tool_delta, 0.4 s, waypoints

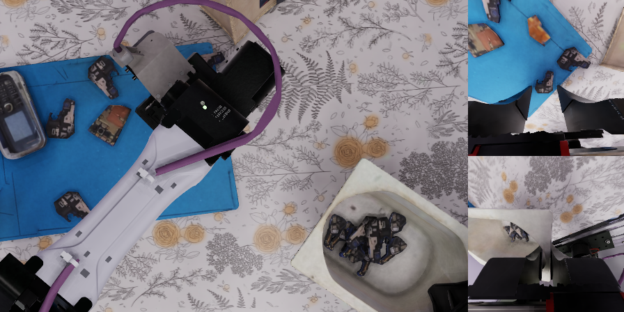R 271 719 -173, -1 91 41, 79 26 -55, 12. L -39 828 47, -25 94 24, 72 1 70, 56. Camera 849, 1 100 -1, 100 -1 0

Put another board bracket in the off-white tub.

R500500500500500500488 L494491509506498504444
